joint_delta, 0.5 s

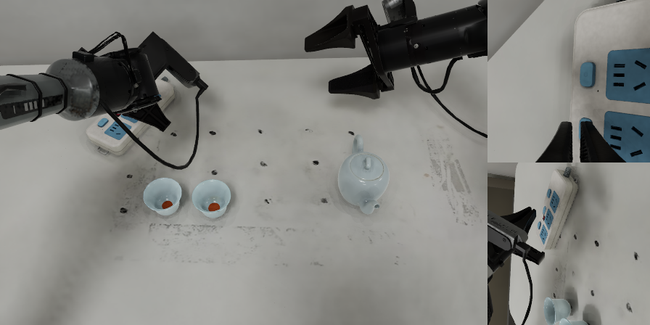R joints -2 135 -105 70 68 -34, 512 -123 147, 20 87 -45, 12 -48 -87, 100. L joints -24 131 -93 60 40 -32, 541 200 68, 63 32 -71, -35 -70 -62, 5. Camera 68 1 533, 58 0 -82, -2 -100 -1

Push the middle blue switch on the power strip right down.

L532483525491449523495
